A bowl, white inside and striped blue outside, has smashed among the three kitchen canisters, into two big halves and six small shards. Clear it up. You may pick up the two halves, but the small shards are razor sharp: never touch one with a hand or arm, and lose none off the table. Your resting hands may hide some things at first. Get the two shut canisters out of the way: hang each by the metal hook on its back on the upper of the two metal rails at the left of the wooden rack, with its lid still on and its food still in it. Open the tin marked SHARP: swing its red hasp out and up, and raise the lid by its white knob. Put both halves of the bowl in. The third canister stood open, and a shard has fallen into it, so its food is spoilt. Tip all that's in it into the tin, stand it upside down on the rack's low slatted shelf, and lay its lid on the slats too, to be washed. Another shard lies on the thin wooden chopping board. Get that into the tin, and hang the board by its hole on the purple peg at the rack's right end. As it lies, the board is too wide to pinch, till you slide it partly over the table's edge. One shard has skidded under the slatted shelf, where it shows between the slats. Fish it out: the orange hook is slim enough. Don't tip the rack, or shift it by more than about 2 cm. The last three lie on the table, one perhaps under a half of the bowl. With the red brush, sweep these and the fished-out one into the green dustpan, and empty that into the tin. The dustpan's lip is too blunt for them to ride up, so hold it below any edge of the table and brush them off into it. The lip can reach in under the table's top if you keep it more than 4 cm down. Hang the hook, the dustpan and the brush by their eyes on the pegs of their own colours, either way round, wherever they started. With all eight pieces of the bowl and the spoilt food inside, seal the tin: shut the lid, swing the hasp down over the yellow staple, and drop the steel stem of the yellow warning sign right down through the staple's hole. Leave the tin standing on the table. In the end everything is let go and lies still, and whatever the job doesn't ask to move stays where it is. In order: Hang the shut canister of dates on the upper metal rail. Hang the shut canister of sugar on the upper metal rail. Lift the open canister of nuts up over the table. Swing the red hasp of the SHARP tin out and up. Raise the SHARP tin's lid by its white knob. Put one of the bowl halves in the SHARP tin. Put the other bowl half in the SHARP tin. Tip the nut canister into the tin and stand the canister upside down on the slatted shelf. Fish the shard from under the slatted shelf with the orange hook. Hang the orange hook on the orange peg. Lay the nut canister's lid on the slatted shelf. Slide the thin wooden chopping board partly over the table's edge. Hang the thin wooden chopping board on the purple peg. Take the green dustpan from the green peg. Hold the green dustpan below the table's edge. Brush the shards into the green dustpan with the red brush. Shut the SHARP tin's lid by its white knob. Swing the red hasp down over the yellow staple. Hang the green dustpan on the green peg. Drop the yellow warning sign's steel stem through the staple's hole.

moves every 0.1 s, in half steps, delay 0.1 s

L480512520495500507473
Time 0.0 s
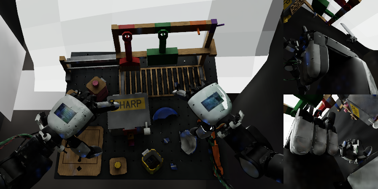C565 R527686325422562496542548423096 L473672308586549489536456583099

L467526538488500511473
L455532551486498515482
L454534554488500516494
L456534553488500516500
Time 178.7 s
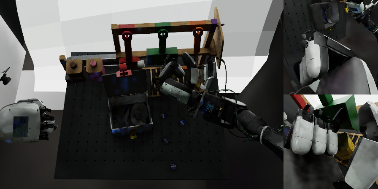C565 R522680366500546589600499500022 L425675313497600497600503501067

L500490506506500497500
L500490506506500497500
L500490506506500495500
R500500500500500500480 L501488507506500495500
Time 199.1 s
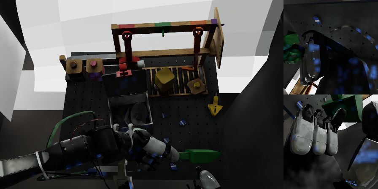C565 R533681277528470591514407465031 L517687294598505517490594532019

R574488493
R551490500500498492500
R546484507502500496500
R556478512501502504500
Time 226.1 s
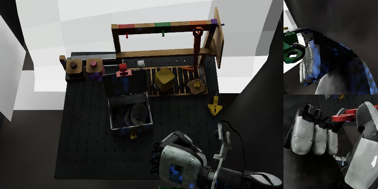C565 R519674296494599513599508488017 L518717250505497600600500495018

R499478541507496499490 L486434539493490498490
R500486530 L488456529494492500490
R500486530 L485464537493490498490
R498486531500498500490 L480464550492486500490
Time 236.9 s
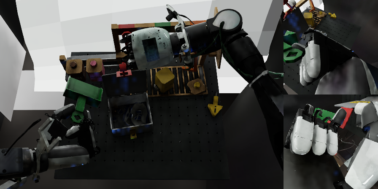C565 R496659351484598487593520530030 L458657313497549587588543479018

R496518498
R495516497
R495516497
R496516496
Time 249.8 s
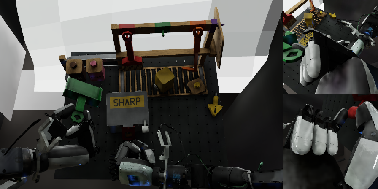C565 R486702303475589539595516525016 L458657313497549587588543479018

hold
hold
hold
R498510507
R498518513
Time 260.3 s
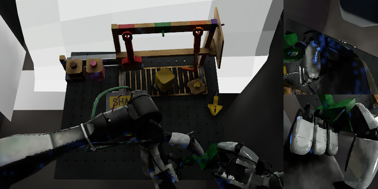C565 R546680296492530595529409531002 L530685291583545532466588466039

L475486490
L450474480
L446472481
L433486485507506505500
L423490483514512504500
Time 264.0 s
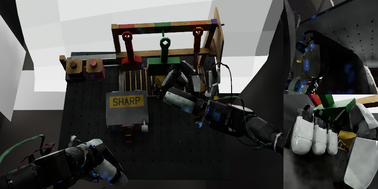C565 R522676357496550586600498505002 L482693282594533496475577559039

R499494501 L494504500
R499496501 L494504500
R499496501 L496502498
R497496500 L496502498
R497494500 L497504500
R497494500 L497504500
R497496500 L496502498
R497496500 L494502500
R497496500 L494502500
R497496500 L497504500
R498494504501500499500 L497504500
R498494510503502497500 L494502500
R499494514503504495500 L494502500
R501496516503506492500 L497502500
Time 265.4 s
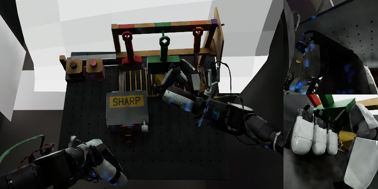C565 R522676358498549587600497504002 L482693282594534496475577559039

R500498518502504496500 L497504500
R499502520 L496504498
R498502515 L494502500
R496500514 L494502500
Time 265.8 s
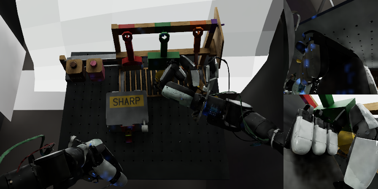C565 R522676362501549587600495502002 L482693282594534496475577559039

R496500514 L497502500
R498500515 L497504500
R498502510 L494504500
R498504510 L494502500
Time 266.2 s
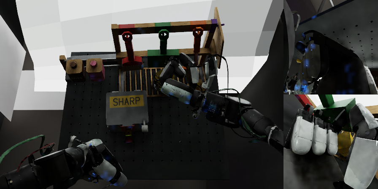C565 R522677364501549587600495502002 L482693282594534496475577559039

R497506511 L494502500
R497506508 L497502500
R498504504 L497504500
R499500499 L496504498
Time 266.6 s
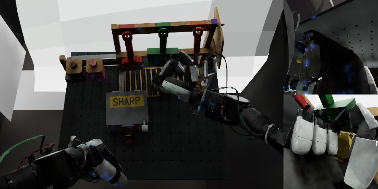C565 R521677365501549587600495502002 L482693282594534496475577559039

L494502500
L494502500
L497502500
L497504500
L496504498
L494502500
L494502500
L497502500
L497504500
L496504498
L496502498
R500500500500500500522 L494502500
R500500500500500500522 L497502500
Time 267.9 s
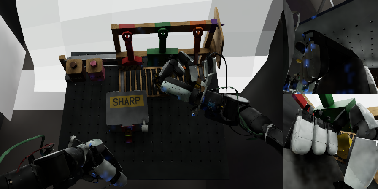C565 R521677365501548587600495502004 L482693282594534496475577559039

R500502500500500500516 L497504500
R501502501500500500510 L496504498
R501502501500500500507 L494502500
R501502501500500500506 L494502500
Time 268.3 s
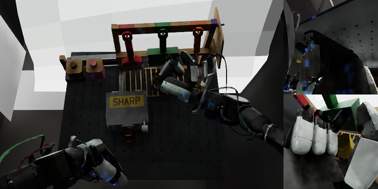C565 R521677365500548588600495503015 L482693282594534496475577559039

R501502501499500499505 L497502500
R501502501499500499505 L497504500
R506492473497500500505 L496504498
R510480445494500503500 L496502498
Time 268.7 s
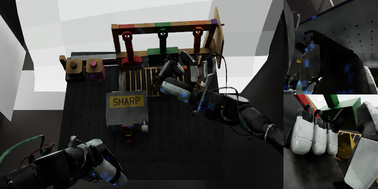C565 R521677364500549587600495503016 L482693282594534496475577559039

R509478444494500503500 L494502500
R523492463481500506500 L497502500
R537506475468498510500 L497502500
R545504481467498508500 L496504498
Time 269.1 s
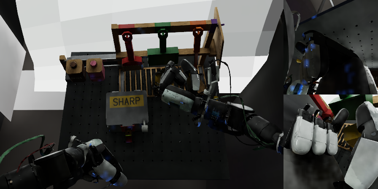C565 R522675355494560580600502506016 L482693282594534496475577559039

R545502484468498507500 L494504500
R542504481468498507500 L497502500
R537506478468498507500 L496504498
R537510478467498505500 L496502498
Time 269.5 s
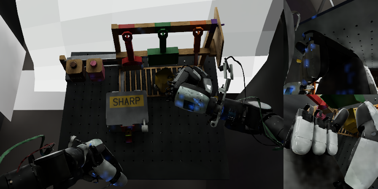C565 R530678351489578562599509506016 L482693282594534496475577559039

R535512479467498505500 L494502500
R535512482467500502500 L497502500
R536516484467500502500 L497502500
R537516491469500501500 L496504501
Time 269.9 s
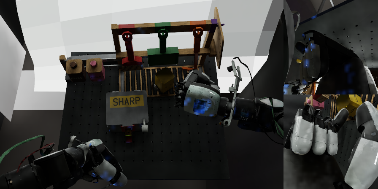C565 R534682345484591539599515506016 L482693282594534496475577559039

R539520495467500500500 L494504500
R537522502466502498500 L496502498
R535524503466504498500 L496502498
R535526506468504497500 L497504500
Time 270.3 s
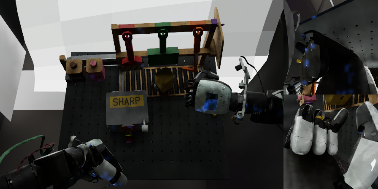C565 R542687344485598514599515500016 L482693282594534496475577559039

R529528506468502497500 L497504500
R529528509466504495500 L496502498
R531530510466506495500 L494502500
R529530512468506494500 L496502501
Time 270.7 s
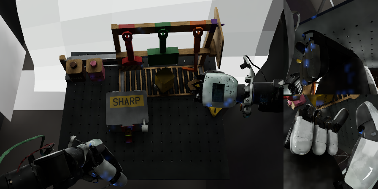C565 R548693343487598488599512494016 L482693282594534496475577559039

R528530510468506494500 L497504500
R514518509482504498500 L496504498
R511516509485504498500 L496502498
R511518503480506496500 L496502498
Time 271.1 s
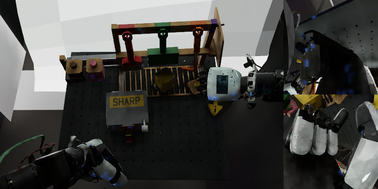C565 R552697344488595471599509489016 L482693282594534496475577559039

R511520506482506495500 L497502500
R508514506489504497500 L497502500
R507512505489504497500 L496504498
R507512502485504498500 L494504500
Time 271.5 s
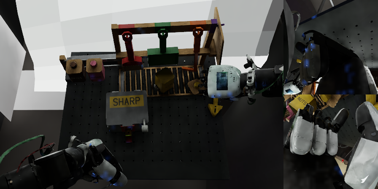C565 R554700344490592461599505485016 L482693282594534496475577559039

R507514502483504496500 L494502500
R505514503483506496500 L496502498
R503512503490504498500 L497502500
R500506506 L497504500
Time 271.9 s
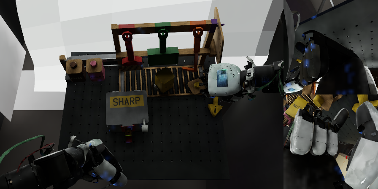C565 R555702344490587452598501482016 L482693282594534496475577559039

R500504503 L496504498
L494502500
L494502500
L497502500
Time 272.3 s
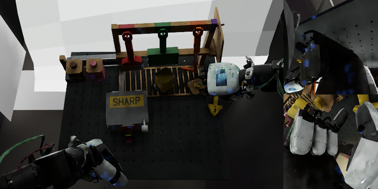C565 R555702344490587452598501482016 L482693282594534496475577559039

L496504501
L496504498
L496502498
L496502498
L497502500
L497504500
L496504498
L496502498
R503508497499500499518 L494502500
R503516495499500499518 L497502500
R502522496499500499514 L497504500
R500520497499500499509 L496504498
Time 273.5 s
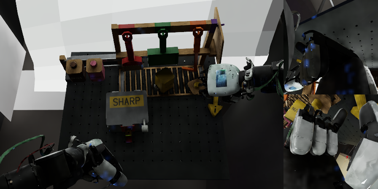C565 R555705344490587451598501482027 L482693282594534496475577559039

R500518500500500500507 L494502500
R497516500500498500506 L494502500
R500514500500500500505 L497502500
R497512500500500500505 L497504500
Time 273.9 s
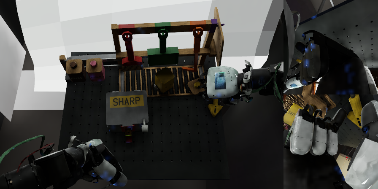C565 R555708344491587451598500482030 L482693282594534496475577559039

R499510499 L496504501
R500510500 L494502500
R499506501 L496502498
L496502498
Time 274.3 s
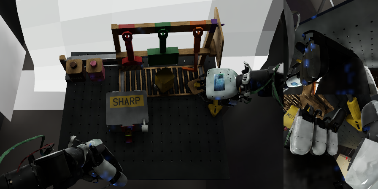C565 R555710344491587451598500481030 L482693282594534496475577559039

L497502500
L497504500
L496504498
L494502500
L494502500
L497504500
L497504500
L496502498
L494502500
L494502500
L497502500
R501504499500500500468 L497504500
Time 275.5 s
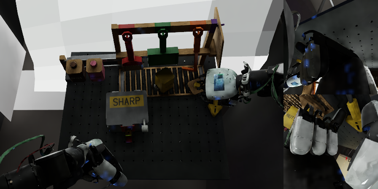C565 R555710344491587451598500482030 L482693282594534496475577559040

R501506499500500500468 L497504500
R501506499500500500483 L494502500
R500504500500500500495 L494502500
R499504499499500499495 L497502500
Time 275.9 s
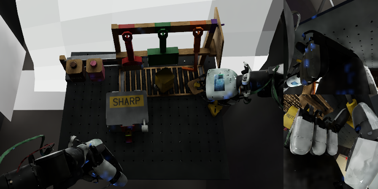C565 R555710344490587452598501482008 L482693282594534496475577559040

R499502499499500499495 L497504500
L496504498
L494502500
L494502500
L497502500
L497504500
L496504498
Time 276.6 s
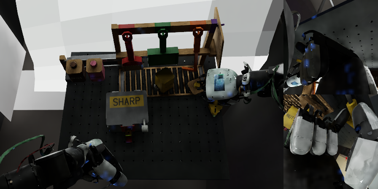C565 R555710344490587451598501482008 L482693282594534496475577559040

L494502500
L494502500
L497502500
L497504500
L496504498
R500504500500500500514 L494502500
R500506500500498500512 L494502500
R499506499500498500509 L497502500
R497504497500500500505 L497504500
L497504500
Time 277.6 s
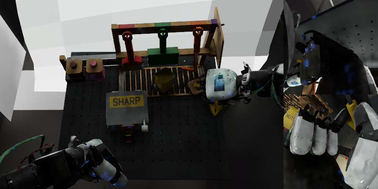C565 R555711344491587452598501482011 L482693282594534496475577559040

L496502498
L494502500
L494502500
L497502500
L497504500
L497504500
L494502500
L494502500
L497502500
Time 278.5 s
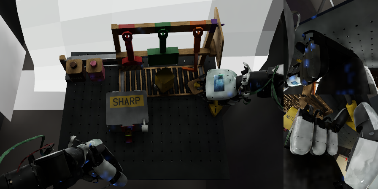C565 R555711344490587452598501482011 L482693282594534496475577559040

L497504500
R500500500500498500487 L496504498
R500500500500498500487 L494502500
R499502501500500500493 L494502500
R499502501500500500493 L497502500
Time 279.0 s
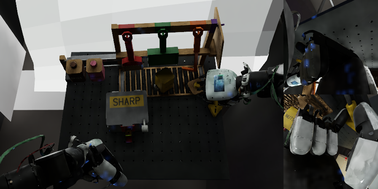C565 R555711344491587452598501482011 L482693282594534496475577559040

R499502501500500500493 L497504500
L496504498
L494502500
L494502500
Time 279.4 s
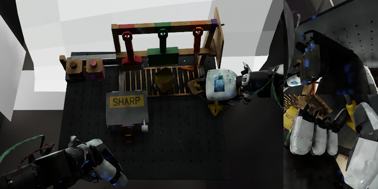C565 R555711344491587452598501482011 L482693282594534496475577559040

L497504500
L497504500
L496502498
L494502500
L496502501
L497504500
L496504498
R497480497 L505486509513508502490
R496462493 L515468516527516503490
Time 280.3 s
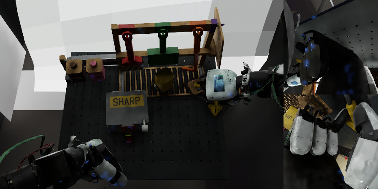C565 R555711344491587451598500482011 L481693282594535496475575561040

R486444478496500504493 L523456520533522500495
R476434468490504507493 L523456520533522500500
R472452460478508509493 L521456521533520500500
R468472456471510510493 L521456521534522502500
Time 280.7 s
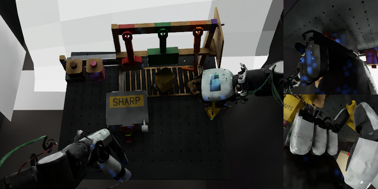C565 R549702337488581442598500480011 L486684287592537489485559580035

R466484456467510508493 L523456520533522500500
R460484452465508509493 L523456520533520500500
R459482454465508509493 L523456520533520500500
R457480455465508509493 L523456520533522500500
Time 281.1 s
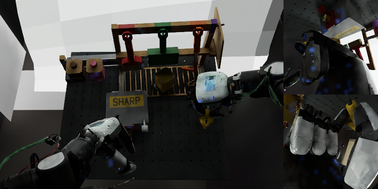C565 R543701327481562424596497473011 L490675291590541485498539592035

R457476458465508509493 L524456521533522500500
R457472458465508509493 L526456520533522500500
R457470458465508509493 L526456520533522500500
R457468458464506508493 L526456520533522500500
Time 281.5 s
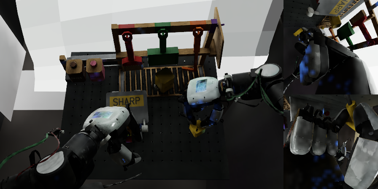C565 R535698317473539412594493468011 L495666295587546481513517598035

R460466461464506508493 L526458520533522500500
R458464462466506507493 L527458521533522500500
R460462464464506505493 L515474514518512500500
R461460465463506506493 L505490506506504500500
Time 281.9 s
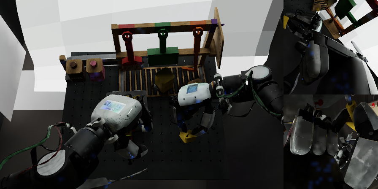C565 R527692309467513406593486466010 L500658298584550478527497596035

R462458467466506507493
R464456468464506505493
R465452470464506505493
R465454473464506505493
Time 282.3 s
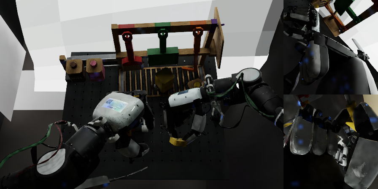C565 R519685302463487408592478466010 L500659298584550478527497596035

R480468483480502505493
R484472488483502505493
R481466488477504504493
R481466488479504503493
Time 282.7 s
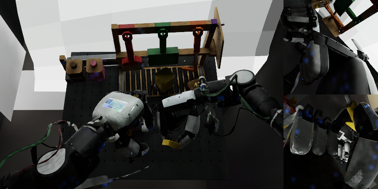C565 R515679299460470413591474468010 L500659298584550478527497596035

R488478492489502502493
R492480494490502504493
R493478495489502502493
R492478497489502502493
